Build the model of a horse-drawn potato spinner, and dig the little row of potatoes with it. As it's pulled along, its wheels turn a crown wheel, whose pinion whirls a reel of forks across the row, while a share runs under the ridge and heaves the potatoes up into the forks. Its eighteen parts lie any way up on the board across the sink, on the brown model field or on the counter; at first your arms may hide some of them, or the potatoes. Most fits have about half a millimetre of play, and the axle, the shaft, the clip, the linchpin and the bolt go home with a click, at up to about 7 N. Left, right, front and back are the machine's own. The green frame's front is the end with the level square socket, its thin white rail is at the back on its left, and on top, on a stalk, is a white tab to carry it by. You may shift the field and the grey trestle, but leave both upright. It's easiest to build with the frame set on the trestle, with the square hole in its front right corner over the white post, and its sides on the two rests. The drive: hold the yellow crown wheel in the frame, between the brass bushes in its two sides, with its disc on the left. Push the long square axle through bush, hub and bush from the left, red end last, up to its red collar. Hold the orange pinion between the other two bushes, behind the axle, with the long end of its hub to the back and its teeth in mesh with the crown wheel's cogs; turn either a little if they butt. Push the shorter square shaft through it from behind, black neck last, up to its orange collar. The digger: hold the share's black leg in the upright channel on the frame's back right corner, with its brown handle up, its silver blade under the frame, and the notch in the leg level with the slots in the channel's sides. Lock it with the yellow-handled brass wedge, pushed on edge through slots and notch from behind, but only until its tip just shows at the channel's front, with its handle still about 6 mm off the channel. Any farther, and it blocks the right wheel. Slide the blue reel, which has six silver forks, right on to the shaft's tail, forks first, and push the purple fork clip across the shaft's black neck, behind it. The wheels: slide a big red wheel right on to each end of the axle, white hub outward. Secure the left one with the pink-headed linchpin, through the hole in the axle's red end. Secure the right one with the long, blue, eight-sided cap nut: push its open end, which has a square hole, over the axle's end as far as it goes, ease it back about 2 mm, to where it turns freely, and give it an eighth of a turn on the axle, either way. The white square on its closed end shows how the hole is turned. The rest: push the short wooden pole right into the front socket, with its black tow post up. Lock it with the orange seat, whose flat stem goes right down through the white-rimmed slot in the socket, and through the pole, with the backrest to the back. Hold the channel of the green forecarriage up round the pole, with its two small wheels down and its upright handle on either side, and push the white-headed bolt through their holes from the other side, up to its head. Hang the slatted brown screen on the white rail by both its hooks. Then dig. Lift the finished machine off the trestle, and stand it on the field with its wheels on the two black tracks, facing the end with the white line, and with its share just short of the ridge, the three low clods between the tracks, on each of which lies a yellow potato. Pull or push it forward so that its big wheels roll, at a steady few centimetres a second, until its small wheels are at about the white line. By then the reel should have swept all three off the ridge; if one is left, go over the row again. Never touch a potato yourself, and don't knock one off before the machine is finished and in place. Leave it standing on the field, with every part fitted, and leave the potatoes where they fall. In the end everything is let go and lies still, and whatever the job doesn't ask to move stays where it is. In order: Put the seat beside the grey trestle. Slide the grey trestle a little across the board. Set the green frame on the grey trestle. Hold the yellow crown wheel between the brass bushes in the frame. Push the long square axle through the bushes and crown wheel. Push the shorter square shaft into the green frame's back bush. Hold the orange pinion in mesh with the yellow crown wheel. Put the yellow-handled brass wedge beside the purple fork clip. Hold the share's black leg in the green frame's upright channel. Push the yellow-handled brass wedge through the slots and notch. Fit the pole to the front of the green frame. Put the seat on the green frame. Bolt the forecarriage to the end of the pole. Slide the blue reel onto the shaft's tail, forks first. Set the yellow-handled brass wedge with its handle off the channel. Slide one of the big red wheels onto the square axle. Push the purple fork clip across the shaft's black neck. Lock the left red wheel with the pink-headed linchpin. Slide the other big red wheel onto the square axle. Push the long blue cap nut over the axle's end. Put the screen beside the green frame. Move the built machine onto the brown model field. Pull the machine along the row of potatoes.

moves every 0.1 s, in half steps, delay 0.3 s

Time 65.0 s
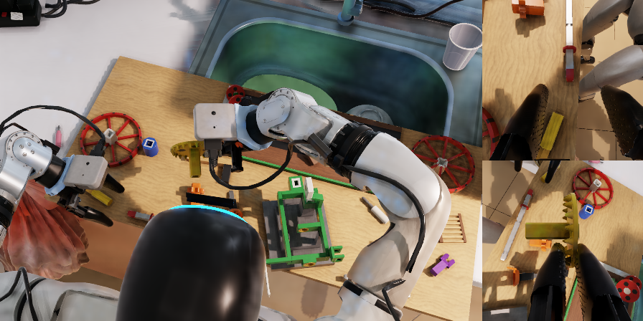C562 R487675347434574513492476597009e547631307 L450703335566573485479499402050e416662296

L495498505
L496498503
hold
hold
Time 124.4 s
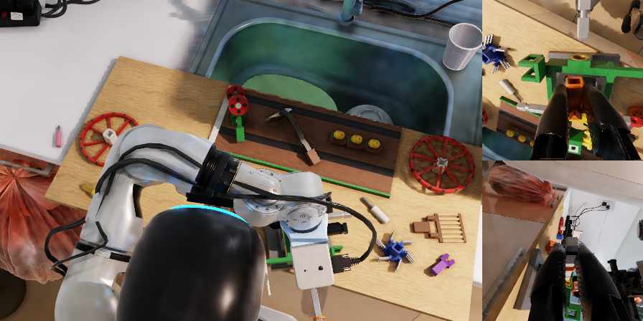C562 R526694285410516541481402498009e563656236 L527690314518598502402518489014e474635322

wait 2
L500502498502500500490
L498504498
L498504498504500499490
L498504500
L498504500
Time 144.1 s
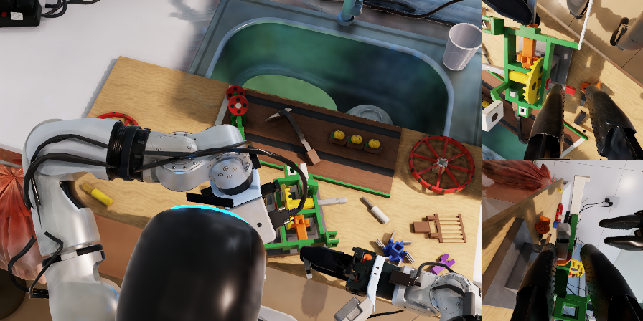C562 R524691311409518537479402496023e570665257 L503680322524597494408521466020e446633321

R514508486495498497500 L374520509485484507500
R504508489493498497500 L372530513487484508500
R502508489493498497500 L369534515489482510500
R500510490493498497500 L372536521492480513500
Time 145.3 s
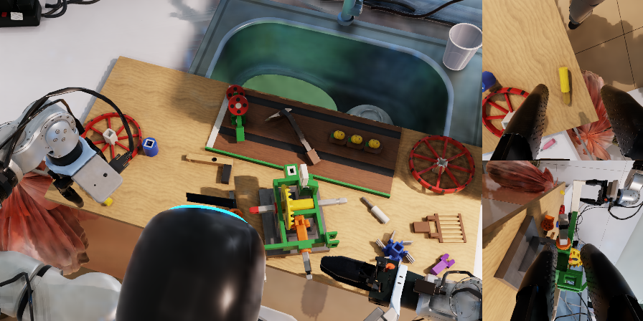C562 R531691307408519535479402498023e571661255 L442695339509599495439502421049e418642299

L498506498
L497506496
L499506496
L500506498
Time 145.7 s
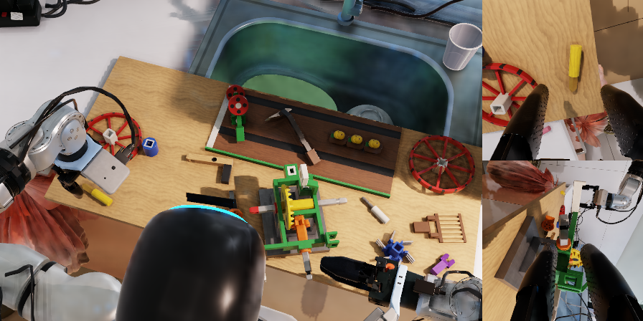C562 R531691307408519535479402498023e571661255 L438700345501600500447501415049e419643303

hold
hold
hold
hold
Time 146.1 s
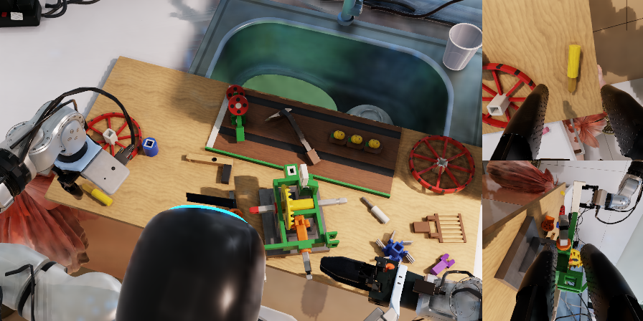C562 R530691307408519535479402498023e571661255 L438700344500600500448500415049e419643303

L502506498500502500486
L502512498500502502486
L502524498500502502492
L502532498501502504500
L500524498
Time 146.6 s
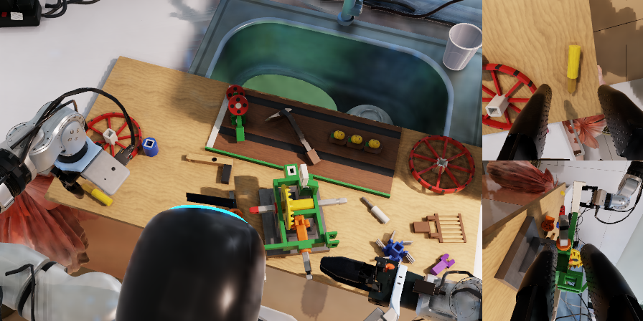C562 R530691307408519535479402498023e571661255 L438701344501600499448500415040e419644303

L500520500
L500518500
L500520500
L498516500
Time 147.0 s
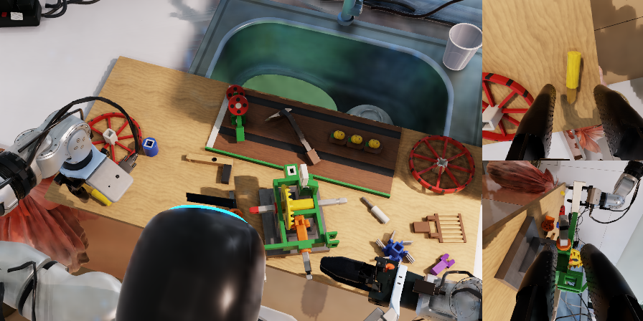C562 R530691307408519535479402498023e571661255 L438706344499600499447499415036e420645304

L498514500
L498514500
L498516500
L498514500
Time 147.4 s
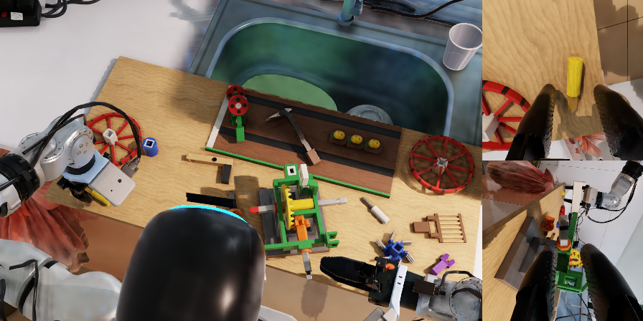C562 R530691307408519535479402498023e571661255 L439709344499600499447499415036e420646304

L498506500500502500465
L498502502500502500465
L498500500500502500480
L500500500500500502489
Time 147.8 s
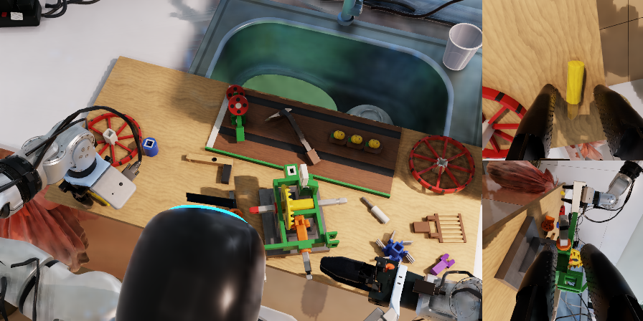C562 R530691307408519535479402498023e571661255 L438711343499600499447499415029e420646305

L500500500500500502489
L500500500500500502489
hold
hold
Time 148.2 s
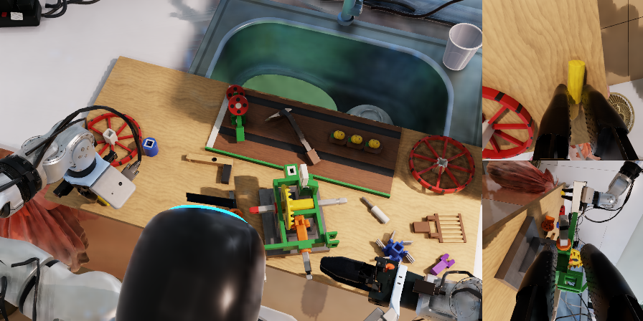C562 R530691307408519535479402498023e571661255 L438712344499600499447499415013e420647305

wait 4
R512486500497494494500 L500488500
R526470500496490490500 L500476500
R533438503491484485500 L508448499503502493490
R534416507489482484500 L516428499506504489490
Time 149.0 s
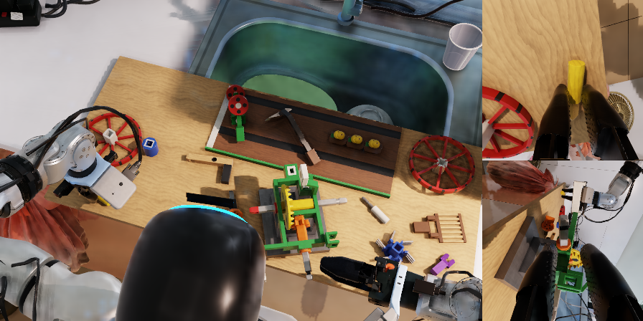C562 R531691307408520535478402498023e571660256 L438711344498600500447499415013e420646305

R502394522488486488516 L556420493511512470490
R471390531487492492516e496422549 L589424485517518455490
R439400536482496499509e492438550 L620426478522526438490
R426414541478500504500 L638426477527530429490
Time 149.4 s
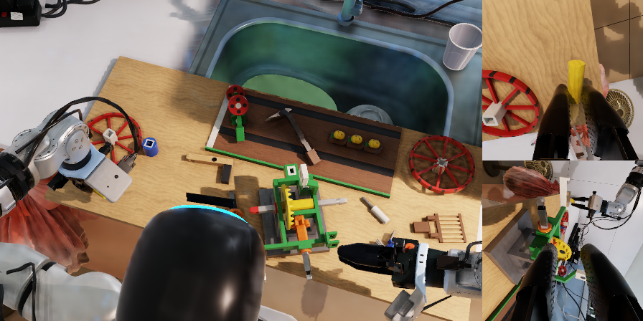C562 R536679309409532524466406498027e573650262 L439703344501600502446503416013e419644302

R410460545467506507500 L646424476528534424490
R404494554461510506500 L648422474528534424490
R396522558460508503500 L643420472528532424490
R397528562467508497500 L641418471528532424490
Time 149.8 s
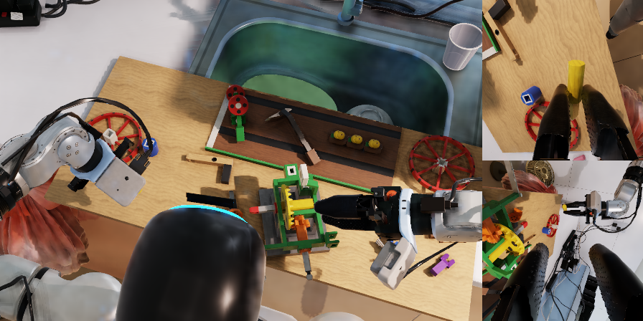C562 R525661316410540518459409497039e572640272 L459691341537592512440534427013e417641297

R438520543481508497500 L633424472527530427490
R478506524491508497500 L627426471525528431490
R499496508 L576452483517518457490
R497494505 L531474493509508480490
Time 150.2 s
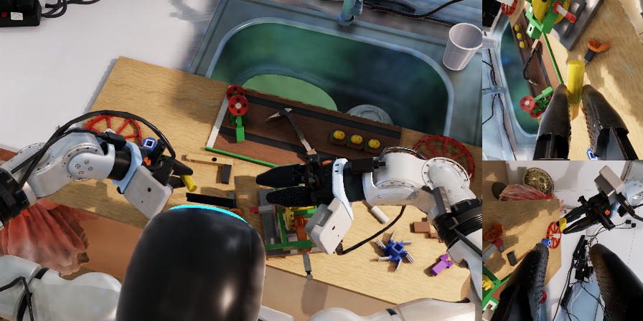C562 R507664325410543511460410516039e570642284 L485678336575564515452570447013e417641297

R497492505 L504488499503500493490
R497492505 L502492502
R498494502 L500492500
R498496502 L500494502
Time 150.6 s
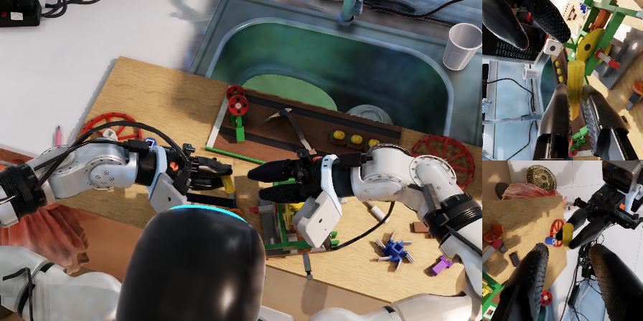C562 R506665327411544513459411521039e569643286 L497671333589544512464583458013e419643302

L500496500
L502496500
hold
hold
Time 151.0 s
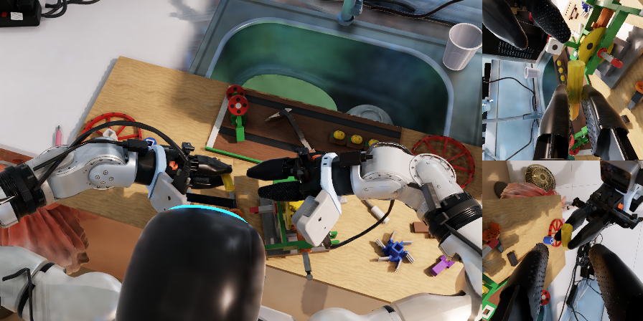C562 R505664327411544513459411520039e569642286 L497671334589543513465584458013e419643302

hold
hold
R496502501500498502493
R490504502501496504493
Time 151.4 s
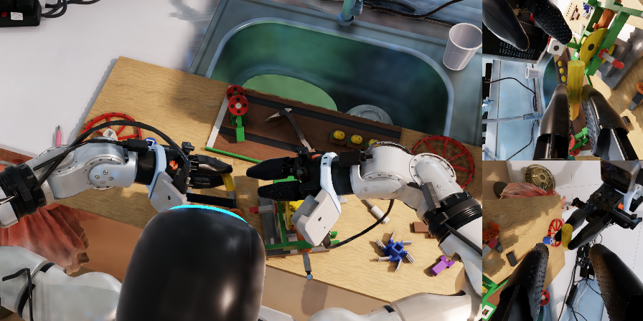C562 R505664327411544513459411520039e569642286 L497670334590542512466584458013e419643302

R482510503503496504500
R478516502503494504500
R484512503
R484508503
R487508504
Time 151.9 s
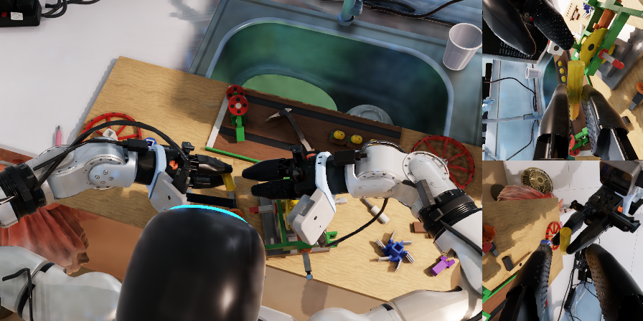C562 R503665328410542511461410519033e569644288 L497670334590542512466584458013e419643302

R482508503
R486508500
R488506500
R486506500
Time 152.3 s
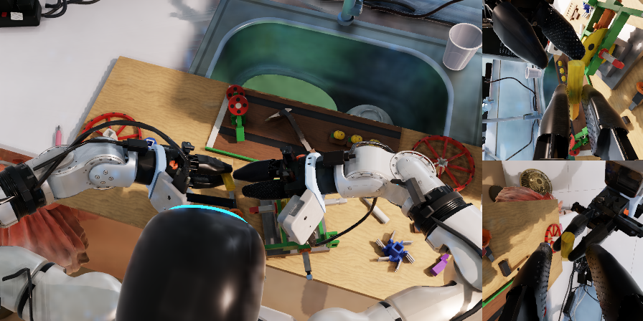C562 R500667328409541510461410518033e568645290 L497670334590542513466584458013e419643302

R484508501
R488506502
R496504501502500500467
R500502498502498500467
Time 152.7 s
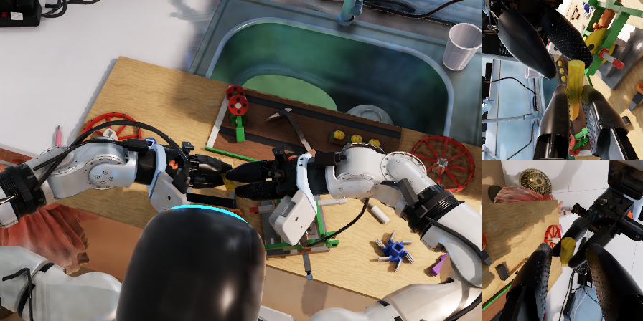C562 R498668328409541510461410518033e567646291 L497670334590542512466584458012e419643302

R500502498502498500482
R500500498502498502488
R500500498502498502488
R500500498502498502488
